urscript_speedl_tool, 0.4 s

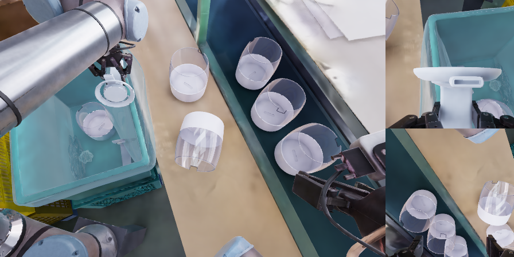R 242 325 54, 11 88 46, -98 2 20, 88. L -223 566 416, 1 96 -29, -98 -4 -17, 45. Camera 740, 6 91 41, 100 -6 0

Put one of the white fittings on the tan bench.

speedl(in_tool([0.000, 0.000, 0.000, 0.00, 0.00, 0.00]), a=5) # right
rq_move(0) # right
speedl(in_tool([-0.192, -0.108, -0.015, -0.05, 0.03, 0.01]), a=5) # left
rq_move(240) # left
